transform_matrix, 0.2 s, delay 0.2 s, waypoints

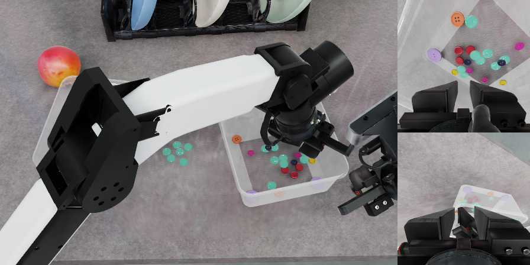R 187 -219 113, 41 22 -88, -48 88 0, 29. L 297 -164 33, 15 -29 -95, 65 75 -13, 18. Camera -116 -11 717, 54 3 -84, 0 -100 -3
right matrix: -0.776 -0.479 0.410 0.187 -0.425 0.878 0.221 -0.219 -0.466 -0.003 -0.885 0.113; gripper: 0.029
left matrix: -0.749 0.646 0.150 0.297 0.592 0.753 -0.287 -0.164 -0.298 -0.126 -0.946 0.033; gripper: 0.018

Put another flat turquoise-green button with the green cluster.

right matrix: -0.775 -0.481 0.410 0.187 -0.427 0.877 0.221 -0.219 -0.466 -0.004 -0.885 0.113
left matrix: -0.751 0.641 0.157 0.298 0.591 0.759 -0.273 -0.164 -0.294 -0.112 -0.949 0.027; gripper: 0.017
